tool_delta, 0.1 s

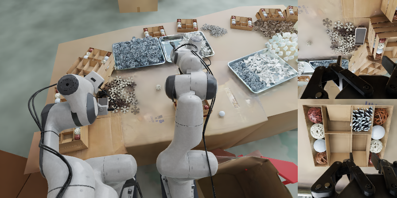R 265 1038 879, -2 100 3, -96 -1 -28, 45. L -276 738 487, -5 89 45, -100 0 -9, 88. Camera 1125, -1 84 54, 100 2 0

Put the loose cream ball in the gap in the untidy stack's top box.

R516559496501504505508
